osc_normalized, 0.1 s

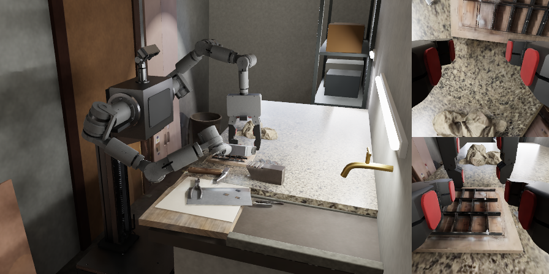R 476 125 59, -2 94 -34, 100 3 0, 106. L 476 222 35, 5 1 -100, -100 -8 -5, 106. Camera 936 -1679 798, -32 88 -34, 94 34 0

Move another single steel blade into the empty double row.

[-0.032, -0.015, -0.016, 0.012, 0.018, -0.001, -1.00, 0.000, 0.000, 0.000, 0.000, 0.000, 0.000, -1.00]
